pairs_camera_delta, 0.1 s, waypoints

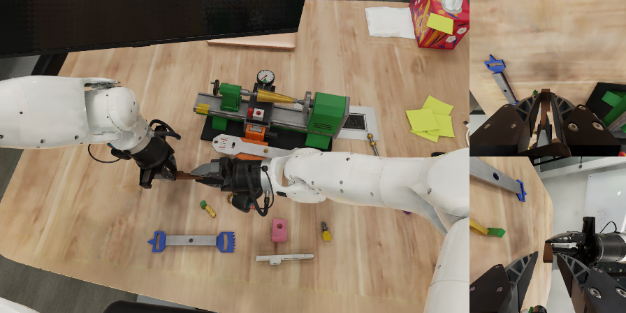R -83 41 761, -95 3 33, -30 -48 -83, 33. L -144 42 773, 31 48 82, 12 -87 47, 15. Camera 802, 0 -47 -88

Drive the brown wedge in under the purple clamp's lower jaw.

R: position x=-6 y=+1 z=+0 rotation rx=+0.0 ry=+0.2 rz=+0.3 grip=-33 | L: position x=+0 y=+0 z=+0 rotation rx=+0.0 ry=+0.0 rz=-0.1 grip=-15
